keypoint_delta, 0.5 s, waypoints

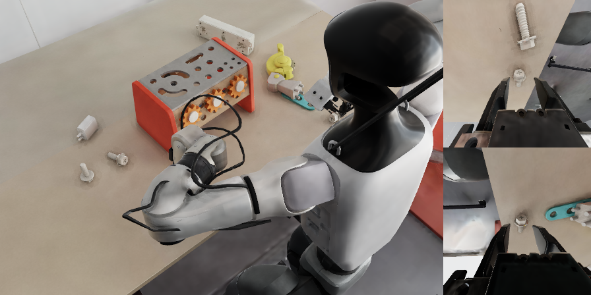R 274 725 701, 10 99 8, -60 -1 80, 39. L -71 728 429, -7 99 -11, 73 -2 -68, 42. Camera 780, 0 78 62, 100 0 0

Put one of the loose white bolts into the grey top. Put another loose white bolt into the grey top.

R497514501506499494501501501 L496513499494501503499499495
